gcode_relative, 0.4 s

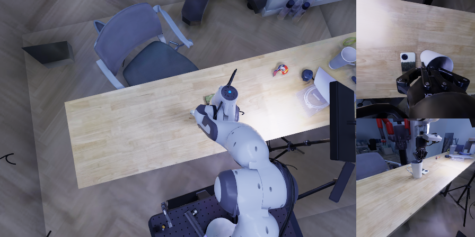R 574 -161 106, -1 9 -100, 0 100 9, 8. Camera 380 95 1331, 18 -6 -98, -31 -95 0

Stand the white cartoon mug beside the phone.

G91 G1 X-0.3 Y0.2 Z0.0 A0.0 B0.0 C0.0 S0.1
